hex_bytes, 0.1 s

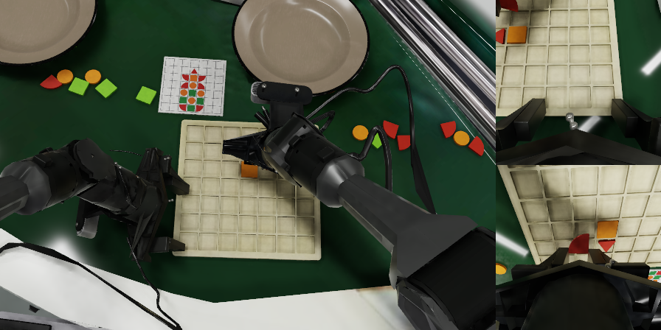R 87 825 344, 0 94 34, -100 -2 6, 24. L -60 844 245, 51 86 1, -3 2 -100, 76. Camera 865, 5 93 36, 100 -5 0

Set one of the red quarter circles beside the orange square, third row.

8047FE803800800800DBB80080080080080080016B
